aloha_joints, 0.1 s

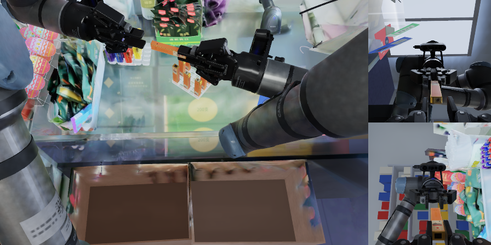R joints -66 -126 -126 72 135 90, 488 -24 248, 36 93 0, 1 0 -100, 18. L joints -76 -127 -77 -155 35 89, 532 75 249, -36 -93 0, 0 0 100, 28. Camera 71 -7 753, 45 -2 -89, -3 -100 1
[-1.322, -2.222, -1.350, -2.701, 0.618, 1.557, 0.32, -1.147, -2.200, -2.203, 1.264, 2.349, 1.562, 0.21]

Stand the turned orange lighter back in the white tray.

[-1.344, -2.206, -1.378, -2.688, 0.595, 1.555, 0.32, -1.147, -2.199, -2.203, 1.261, 2.349, 1.561, 0.00]
